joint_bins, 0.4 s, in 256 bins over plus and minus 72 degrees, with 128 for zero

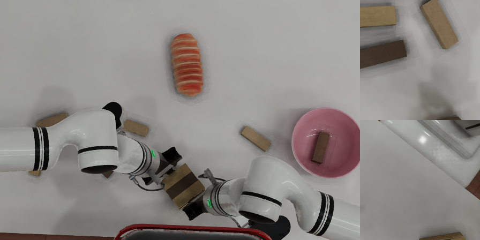R joints 31 114 -141 -101 34 80 217, 192 -13 64, 4 27 -96, -63 75 18, 0. L joints -54 -94 158 91 -58 -49 -121, 256 42 64, 5 -29 -96, 62 -75 25, 0. Camera 104 15 1061, 25 1 -97, 4 -100 0

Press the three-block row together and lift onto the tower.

127 120 124 120 129 126 131 152 131 133 125 130 126 125 127 152
